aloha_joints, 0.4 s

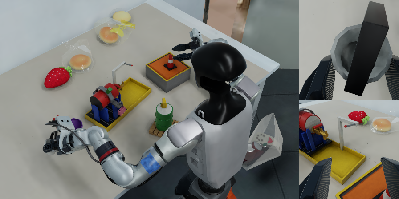R joints -33 -36 -27 -3 14 43 74, 355 -183 180, 63 76 -16, 77 -64 -2, 50. L joints -23 60 7 -2 -6 64 -27, 341 396 100, 69 30 -66, -13 -85 -51, 44. Camera -424 649 1089, 52 -47 -72, -67 -74 0
[-0.397, 1.051, 0.126, -0.042, -0.100, 1.123, -0.473, 0.53, -0.577, -0.635, -0.467, -0.056, 0.241, 0.746, 1.299, 0.60]

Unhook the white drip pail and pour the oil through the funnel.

[-0.374, 0.973, 0.307, 0.135, -0.216, 1.096, -0.575, 0.41, -0.577, -0.635, -0.467, -0.056, 0.241, 0.746, 1.299, 0.60]
